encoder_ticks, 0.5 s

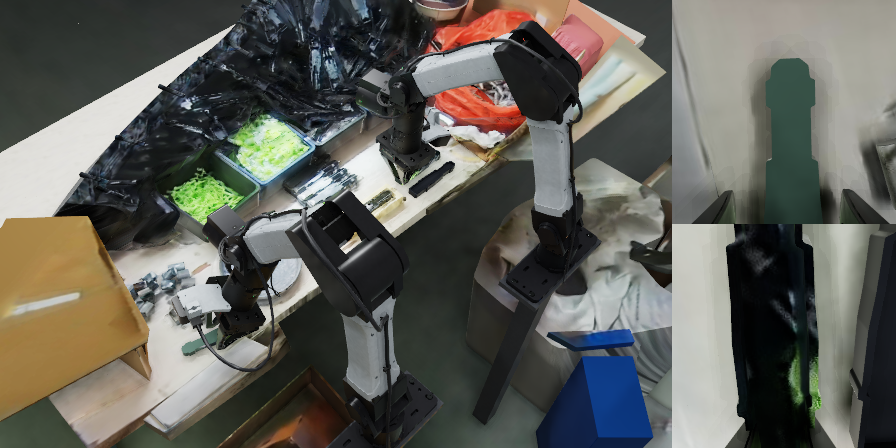R joints 9 109 70 -52 0 103, 325 -178 19, -2 0 -100, -100 7 2, 18. L joints 0 99 51 -34 -29 -73, 303 308 21, 14 48 -87, 96 -27 0, 43. Camera -243 588 1083, 43 -44 -79, -70 -71 1
2149,3287,2842,1457,2046,3220,18,2043,3173,2627,1667,1721,1219,43

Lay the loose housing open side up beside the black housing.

2148,3287,2829,1464,2045,3219,5,2042,3195,2640,1662,1722,1219,44
